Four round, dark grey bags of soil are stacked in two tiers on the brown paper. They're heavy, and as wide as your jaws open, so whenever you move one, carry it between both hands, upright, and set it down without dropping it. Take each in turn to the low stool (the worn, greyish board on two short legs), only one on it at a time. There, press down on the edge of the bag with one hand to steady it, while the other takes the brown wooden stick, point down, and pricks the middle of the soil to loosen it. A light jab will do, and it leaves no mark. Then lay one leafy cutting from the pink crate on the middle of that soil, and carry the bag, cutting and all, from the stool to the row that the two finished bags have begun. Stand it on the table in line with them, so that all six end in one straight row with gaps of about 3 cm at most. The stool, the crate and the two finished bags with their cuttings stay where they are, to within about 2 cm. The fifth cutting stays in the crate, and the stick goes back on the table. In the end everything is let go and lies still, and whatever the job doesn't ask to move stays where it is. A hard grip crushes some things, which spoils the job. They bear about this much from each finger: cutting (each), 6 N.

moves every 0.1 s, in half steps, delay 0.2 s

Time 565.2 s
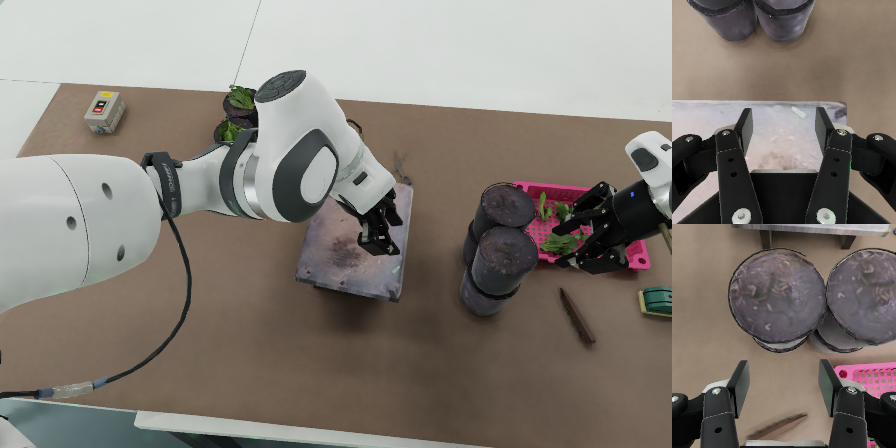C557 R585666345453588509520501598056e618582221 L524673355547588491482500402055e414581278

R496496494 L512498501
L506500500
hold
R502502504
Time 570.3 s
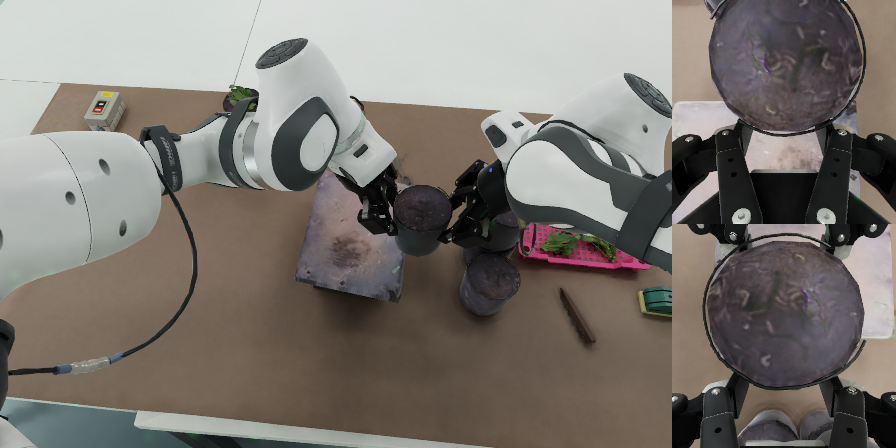C557 R541667358453588510519499598056e606578242 L523668362547588490480499402056e415582281

R380476534500502508500 L457472518500500494500
R378480536500500508500 L455474520500498494500
R376480537498500508500 L453476522500498494500
R370480541498500506500 L447476525500498494500
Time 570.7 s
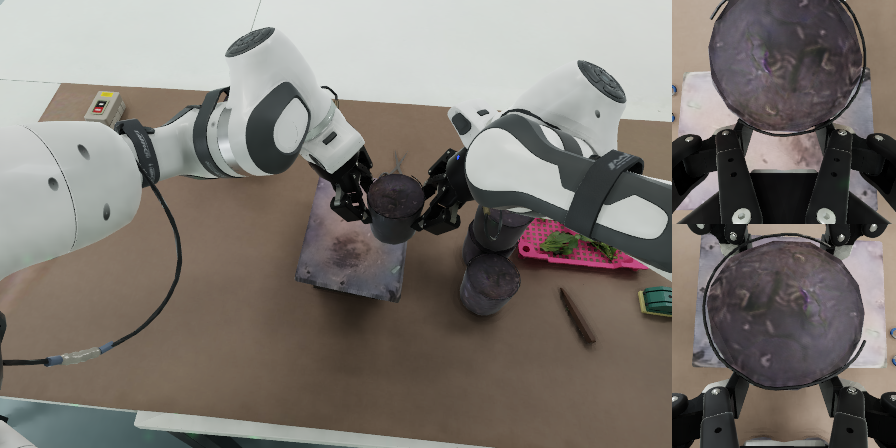C557 R531668365454588510519499598056e601578251 L513669368547588490480499402056e413582282

R382504534498502506500 L457498518500498494500
R397528525500502506500 L474522507500498494500
R419540510500502508500 L494534494498498494500
R438540505500502506500 L515534487500498494500
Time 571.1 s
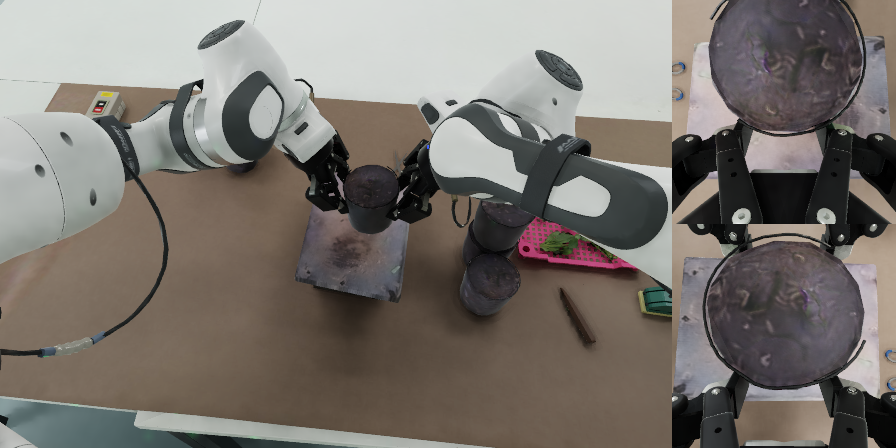C557 R520671371453588509519500598056e594580259 L502672375547588490481499402056e411582282

R450534503502500506500 L527528485500500494500
R456526502502500506500 L533522486500500494500
R470510498504500506500 L523506485498500494500
R478504491504500506500 L511502485
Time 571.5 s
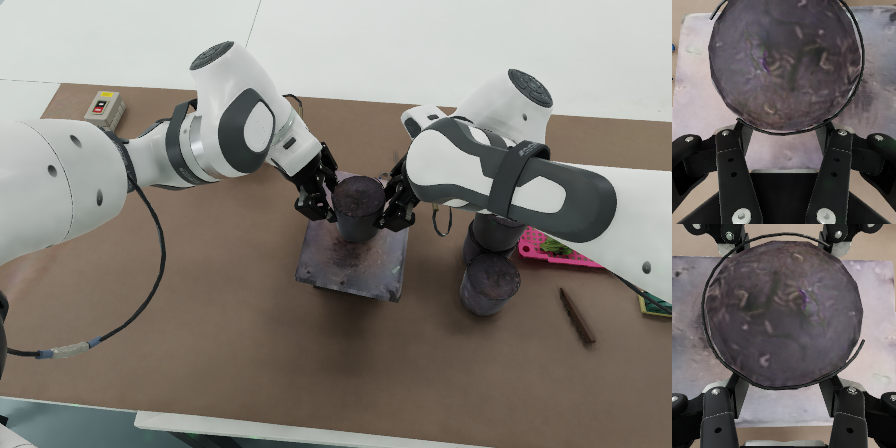C557 R517679372453588508519501598057e591581263 L500679375547588491481500402056e411582283

R489502489 L499502486
R495500486 L491502487
R501498484 L485502489
R505494484 L481502489
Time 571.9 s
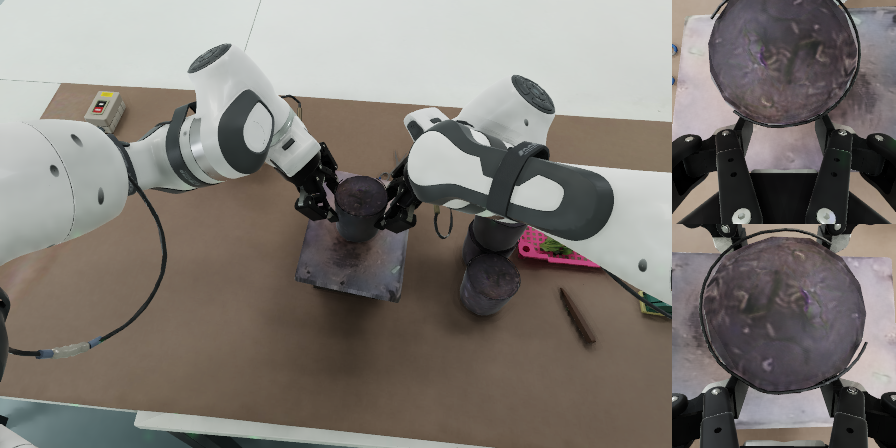C557 R518680372452587509520501598057e591581263 L500679376548587491481500402056e411582284

R509492482 L477502489
R511490481 L473502489
R517490481 L466502490
R517490481 L466500490
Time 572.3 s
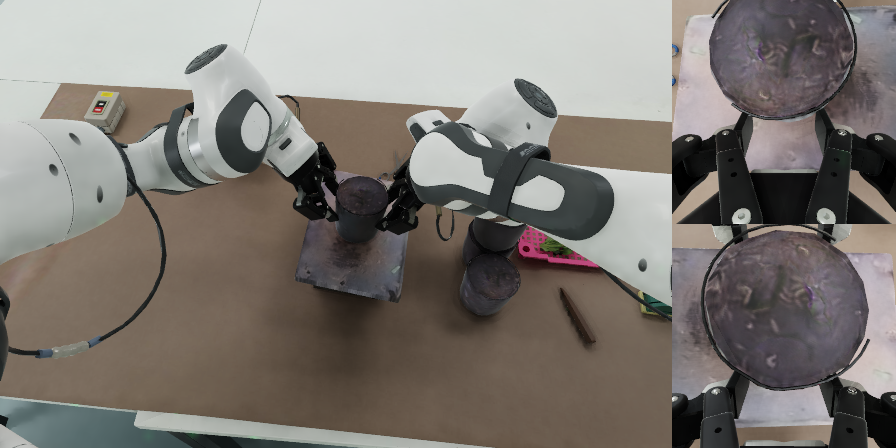C557 R519681372452587509520500598056e591581263 L499679376549587491481500402055e411582284

R515490483 L469500486
R511490485 L475500485
R509490486 L477498481
R509490486 L479498481
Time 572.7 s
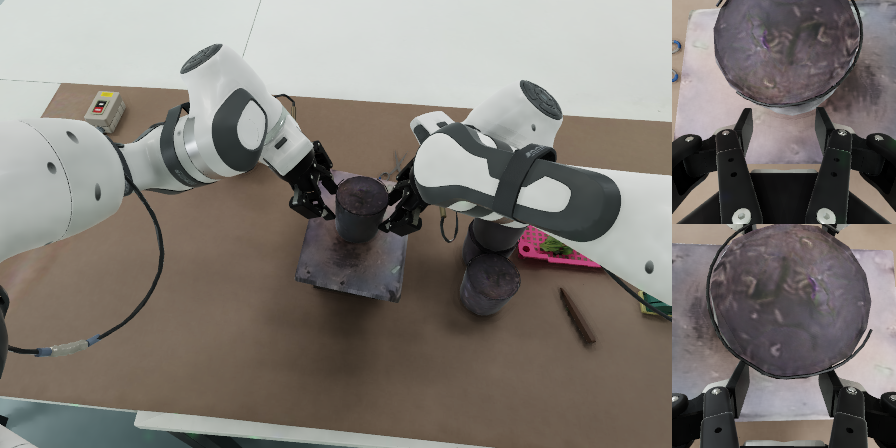C557 R520680371452587509520500598056e592581262 L498680377549587491481501402055e411582284

R507492488 L479498481
R505492490 L481496483
R500496494 L485494485
L491494489
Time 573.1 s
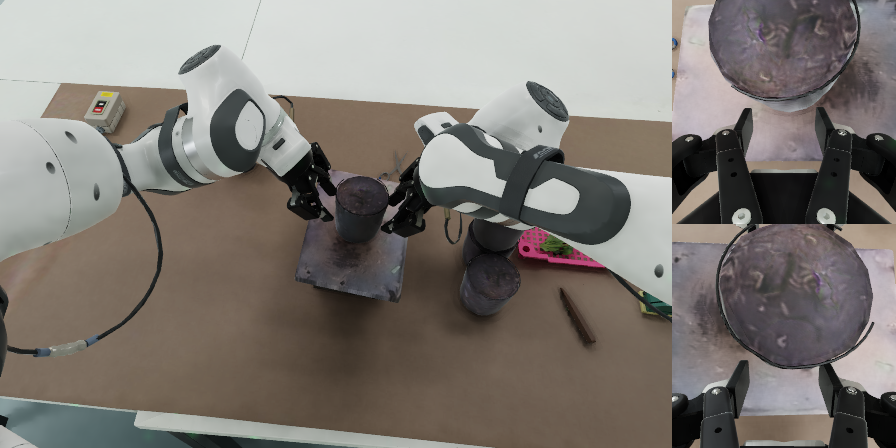C557 R521679370451587510520500598056e593580261 L496680376549587490481500402055e410582283

R496502502 L496496492
R498504504
R498502504 L504502500
R500502506 L504502502
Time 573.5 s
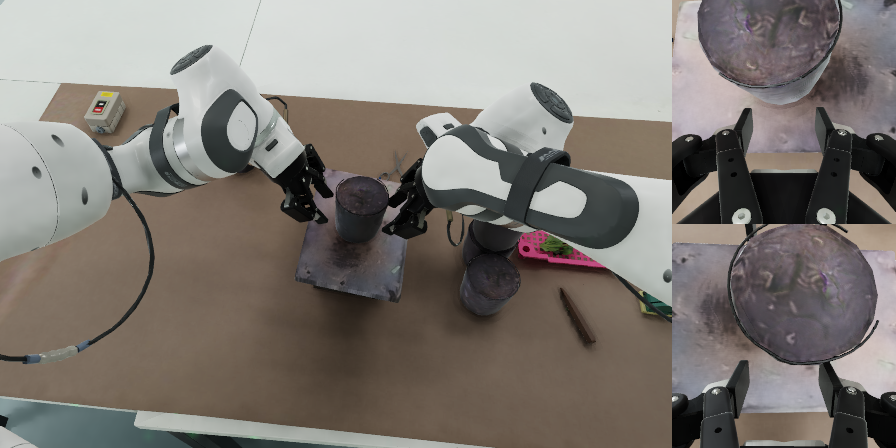C557 R521679369451586510519500598056e594580260 L494679374549587490481499402055e409581282

R498502506 L504502504
R498502504 L504502506
R498504504 L502502506
R498504504 L502502506
R498504504 L504502506
R498504504 L504502504
R498502504 L504502504
R498502504 L504502504
L504502504
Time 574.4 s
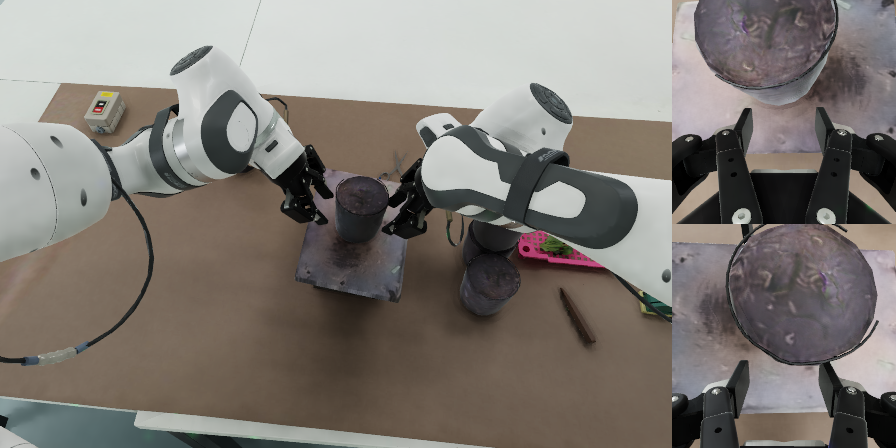C557 R521679369451587510519500598056e593580260 L494679374549587490481499402055e409581281

R498498504 L504502504
R498496504 L504502504
R498496502 L504502504
L504502504
L504502506
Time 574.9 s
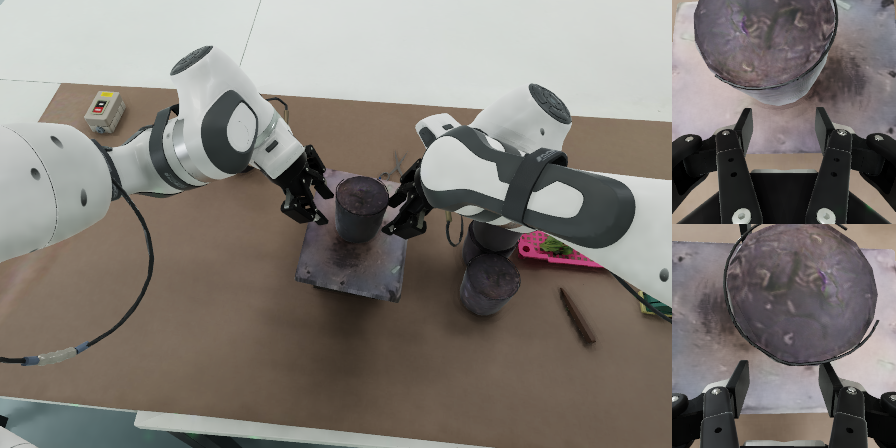C557 R521679369451587510519500598056e593580260 L495679374549587490481499402055e409581281

L504502506
L504500506
L502500504
hold
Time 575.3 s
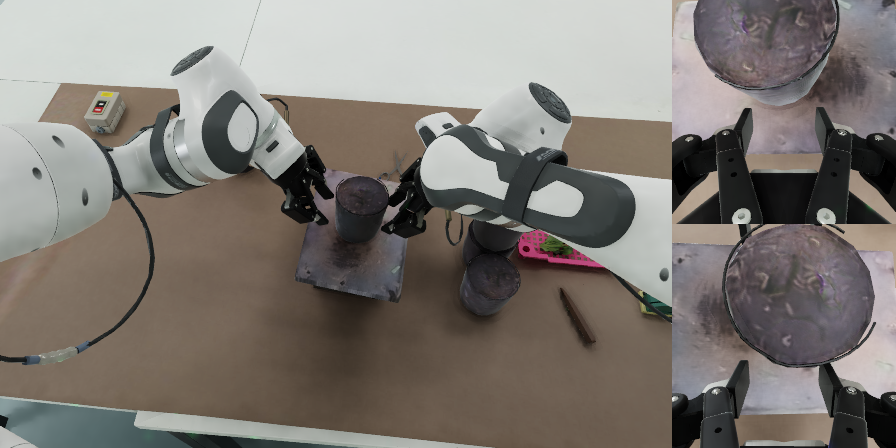C557 R521679370451587510519500598056e593580260 L495679374549587490481499402055e409581282

hold
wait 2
R508476498 L494480500
R516452497 L486460501
R547424482496506494500 L480440501500498500500
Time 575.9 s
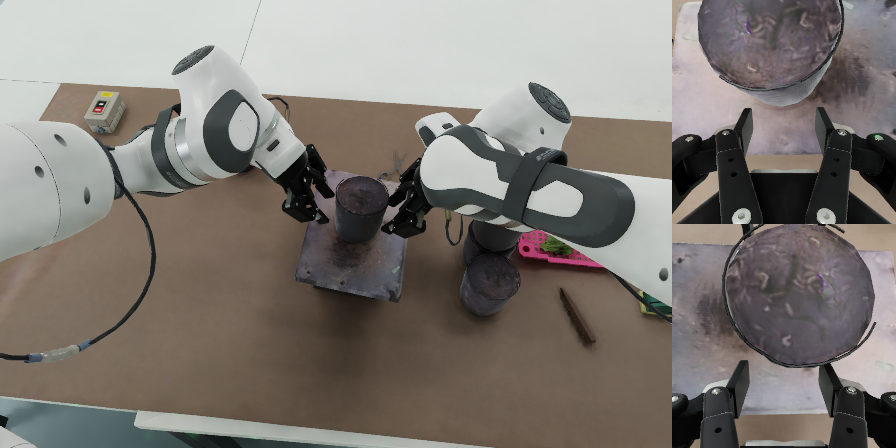C557 R521679370451586510519500598056e594580260 L495679375549587490481499402055e410581282

R578402468495514488500 L470424496
R599412451495524482500 L471426488498490502500
R605430440495528480500 L471432482498482504500
R604456431493530478500 L473444479498478504500
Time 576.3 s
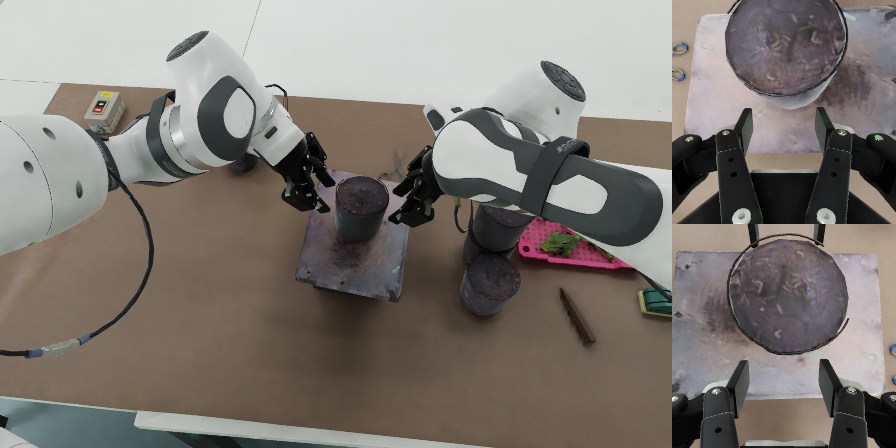C557 R525670370453588510523501597056e596579257 L495673378551586492482501402055e409581281

R602478429491530476500 L477456473498472506500
R604490431491532476500 L482464471500468506500
R599492437493530476500 L484474469500466508500
R603498443491532476500 L486478469502464508500
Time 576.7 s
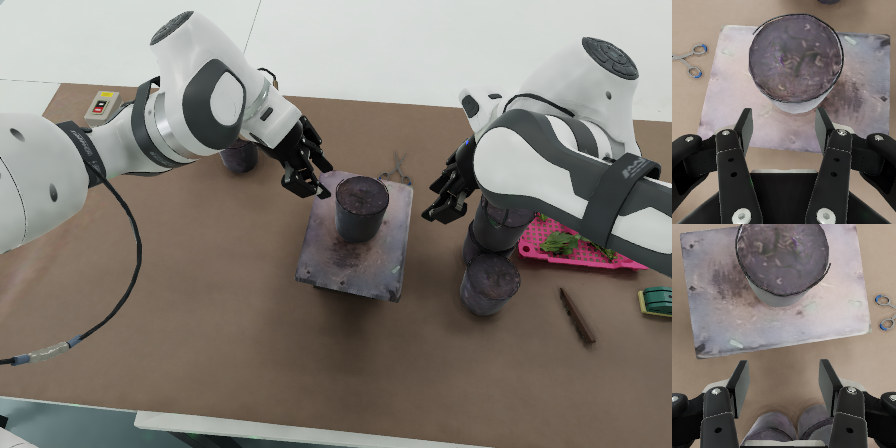C557 R539662364464592512536502593056e602578246 L495664378553585496494499400055e407580277

R607500446491532476500 L484478469501462510500
R607502452491532477500 L482478471503462510500
R609506454491532477500 L484484467503462510460
R609508456489532477500 L486492467504462508460
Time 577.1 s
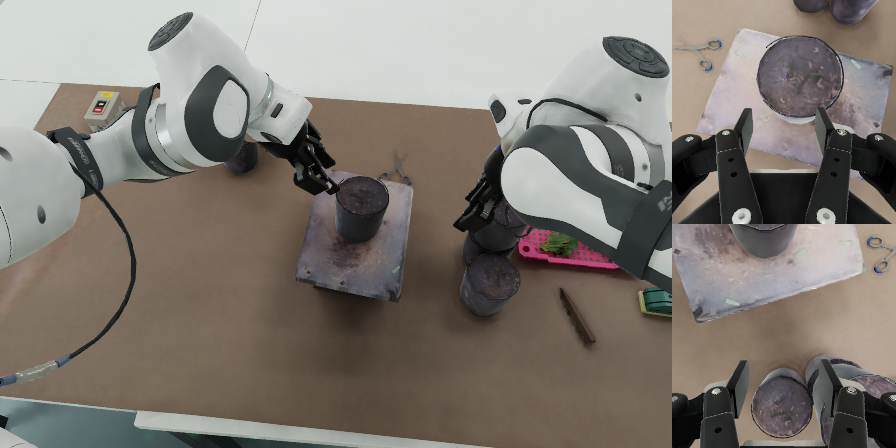C557 R554661357477597511552502586056e605578238 L498659377553585506515497401055e406579272

R607510456489532477500 L488498467504464508460
R606510458489532477500 L490502467504462508461
R608510458489532477500 L492504468504462508477
R606510458489532479500 L492504470504462508487
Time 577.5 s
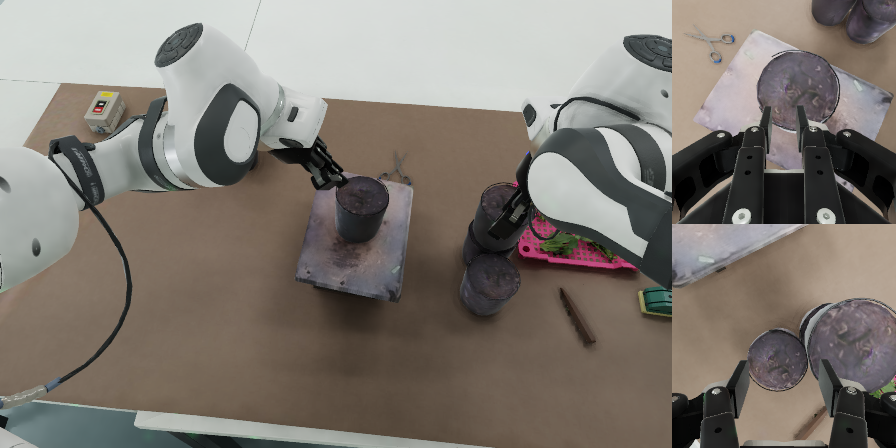C557 R568662354488599506564503577056e605578235 L501658376550585515533497406012e406579268

R606508458487532479500 L490504469504462508500
R609508456487532479500 L487504473504462508500
R604508458487530479500 L485504475506464508500
R602516461485532481500 L481502477506468508500
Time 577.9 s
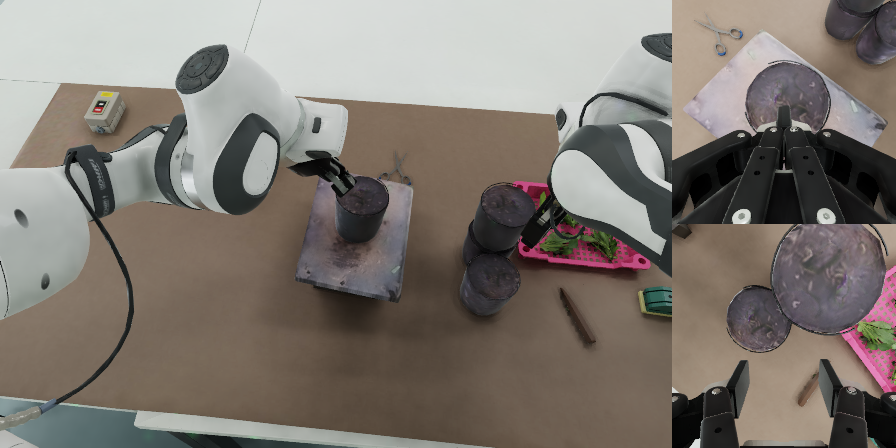C557 R580664350495600500574503567056e605578233 L505659373547586522549496413000e406579266

R602524463483534481500 L479502479506472508500
R590526471485532483500 L475500483506478508500
R579546478483532483500 L469500486506486508500
R573564484479534483500 L465500488508492508500
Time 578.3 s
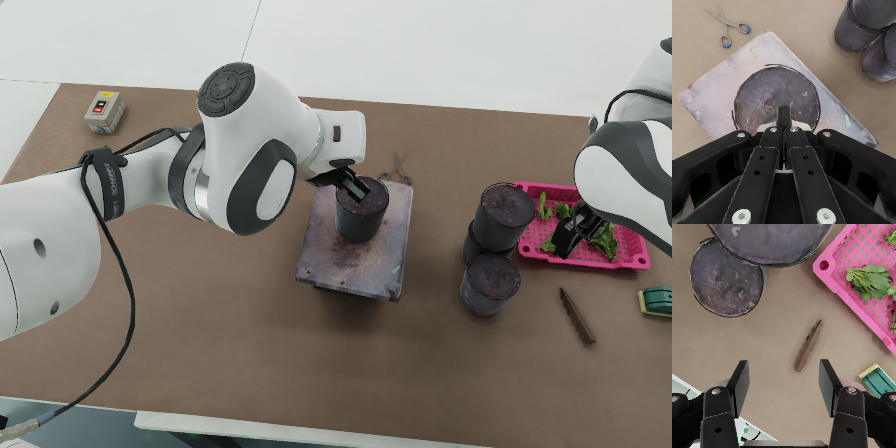C557 R593666345502600491584503555056e604578234 L509659371543586528561495421000e407579264

R563566487481530483500 L462498490508494508500
R554572493481526485500 L464498490508496508500
R544568494483524485500 L465498488508496508500
R538560498485522487500 L471496488506498508500
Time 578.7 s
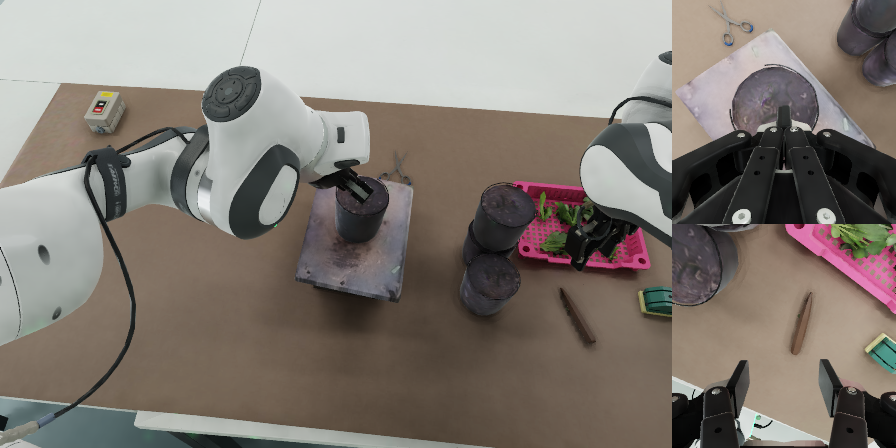C557 R602675342505598480592504539056e604577240 L508660371541586530564496423000e407579263

R536550502489518487500 L478496491506498504500
R534540504491516489500 L488496493
R528524505495510490500 L496498498
R526520505497508490500
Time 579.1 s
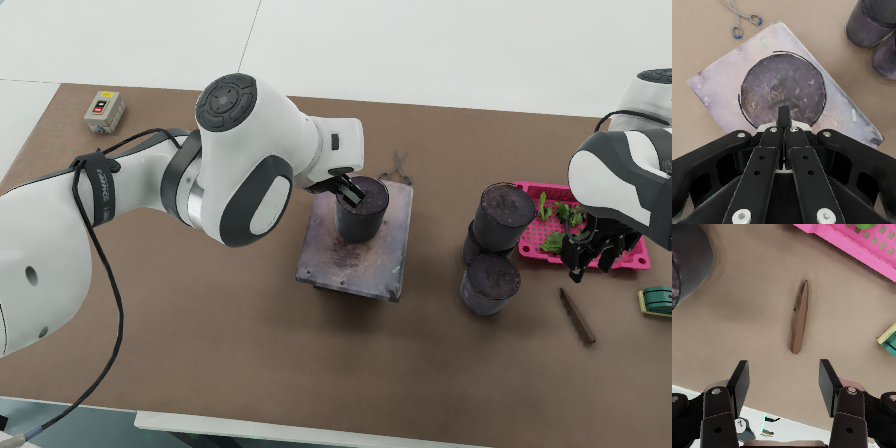C557 R605683341505596472595504531056e603578247 L505659370538586532565499424000e406579260

R524516503499508490500 L506502504
R526516501498508492500 L506502506
R526518501498508492500 L506502504
R526520503496508492500 L506502504
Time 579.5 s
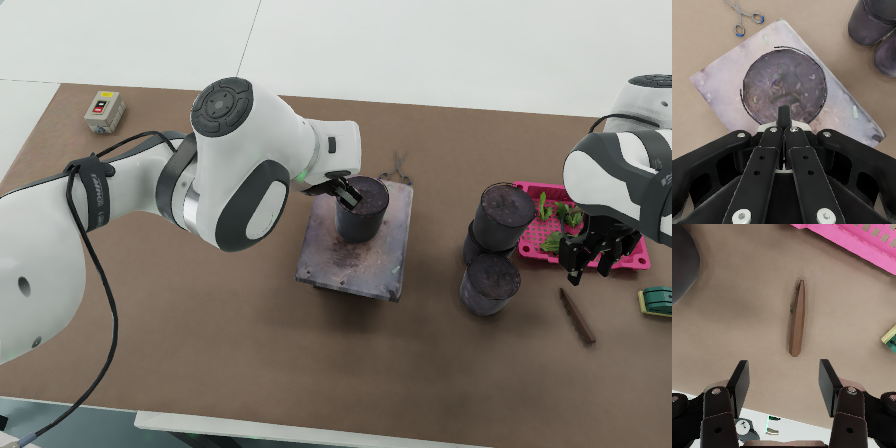C557 R606687341505595469596503527056e603578252 L504659369538586533565500424000e406579259

R526520503496508492500 L506502504
R522516505498506492500 L506502504
R520510505500504492500 L506502504
R518504505500504492500 L506502504
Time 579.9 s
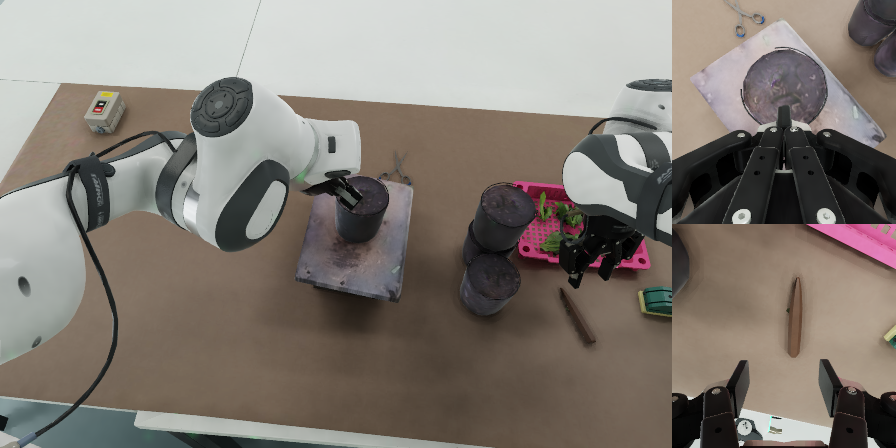C557 R607689341505594466597503524056e603578253 L504659369538586533565500424000e406579259

R518502505502502494500 L506502504
R518500503502502494500 L506502504
R518502503502502494500 L506502504
R516502503502502494500 L506500502
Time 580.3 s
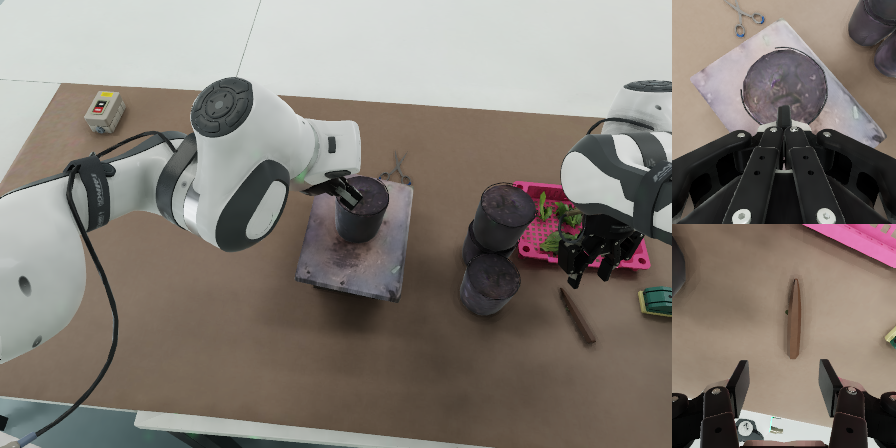C557 R607690342505594466597503523056e603578255 L504659369538586533565500424000e406579259

R510502503 L506498502
R504502500 L506496502
L504496500
hold
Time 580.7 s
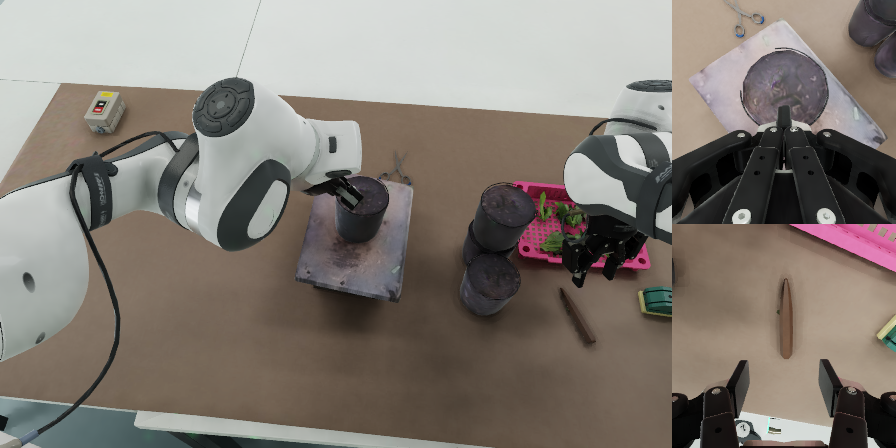C557 R609690342507594466598501522056e603578255 L504659370538586533565500424000e406579260

hold
hold
hold
hold
hold
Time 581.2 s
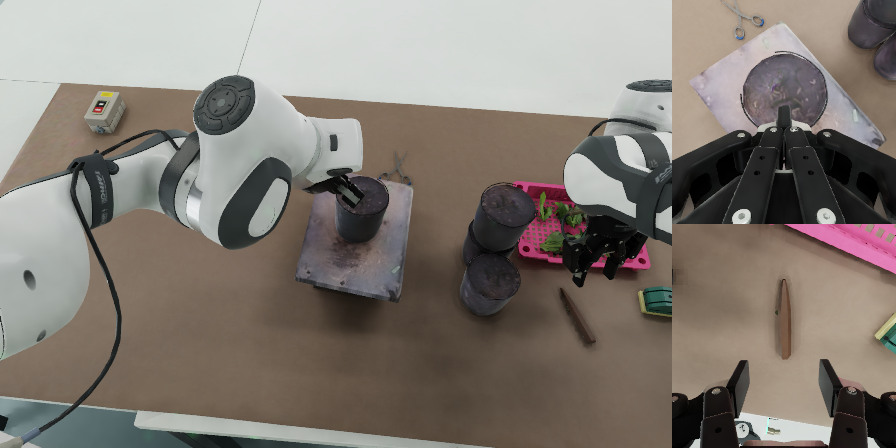C557 R609690342507594467598500522056e603578255 L505659370539586533565500424000e406579260

hold
hold
hold
hold
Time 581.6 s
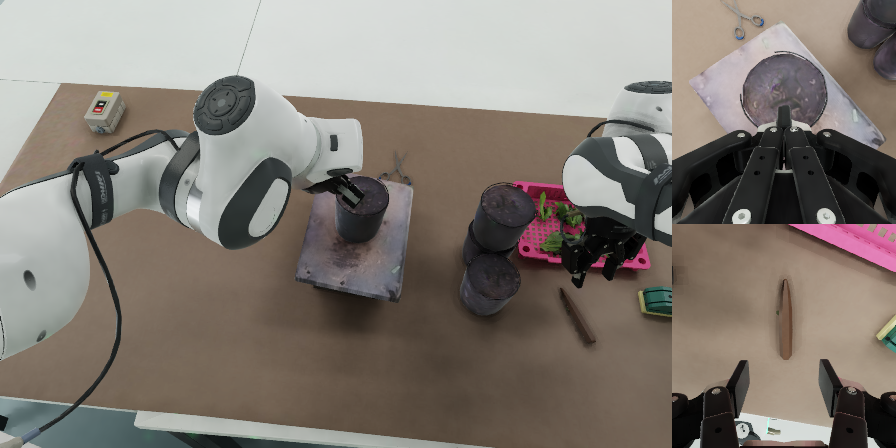C557 R609691342507594467598500522056e603578255 L505659370539586533565500424000e406579260

R502508494508498500500
R503516486514498503500
R505532472528498507500
R508538456538498510500
R509542442545496512500
R510542432549494515500
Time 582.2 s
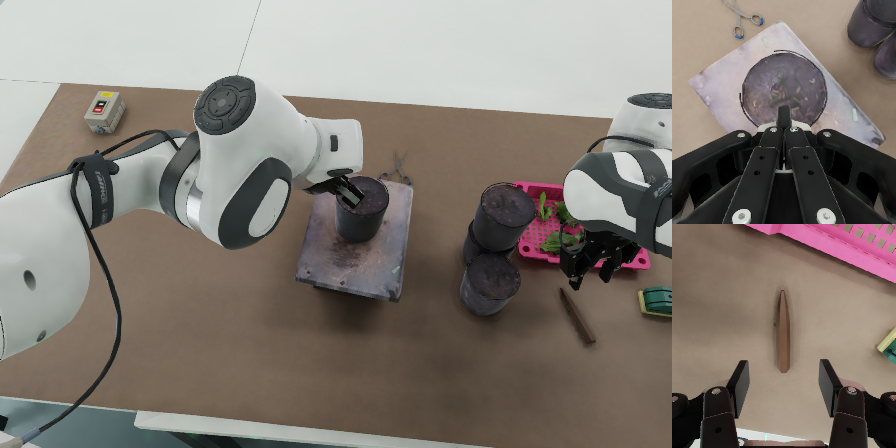C557 R610695343506596474598499522056e603578251 L505659370538586533565500424000e406579260

R510538432549492515500
R512536435547492513500
R511520450534494510500
R508518466522496505500
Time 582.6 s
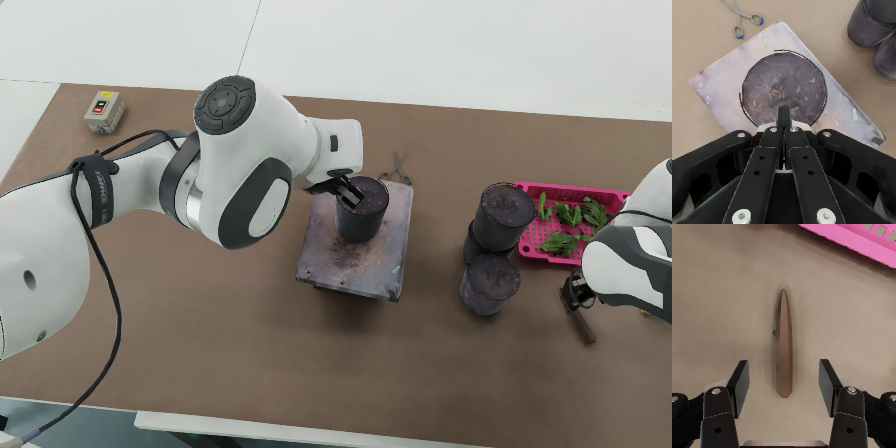C557 R611704336501600497597500523056e606578237 L504659370538586533565500424000e406579260

R509518482512496503500
R510520493506496500500
R514518497
R516518499
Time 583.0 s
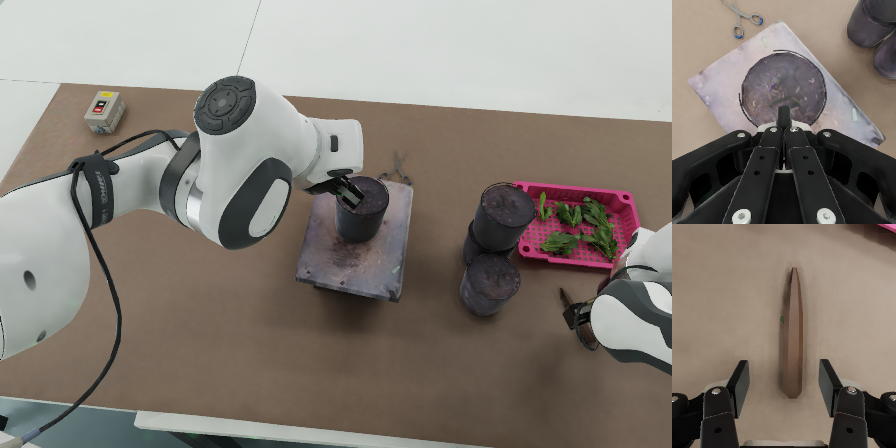C557 R610709331497600509597500524056e607579228 L505659370538586533565500424000e406579260

R518518503
R518520503
R518522503
R516524503
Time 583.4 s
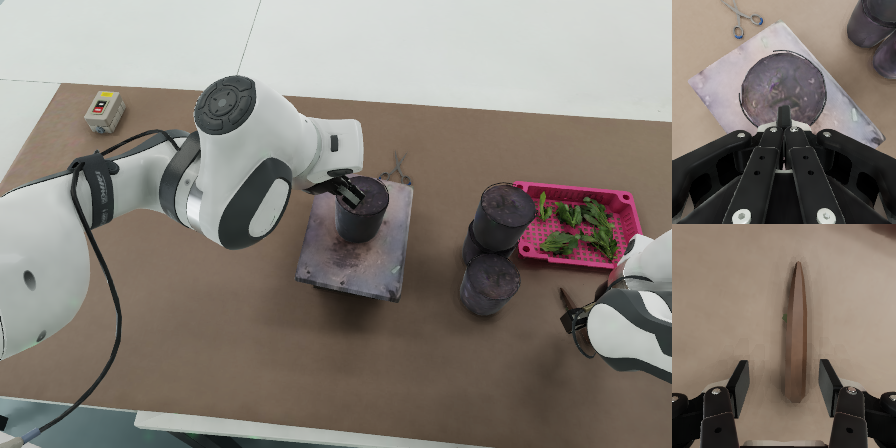C557 R610712331497599510597500524056e607578229 L505659370538586533565500424000e406579260

R516520503
R514512503
R514506503
R514502505
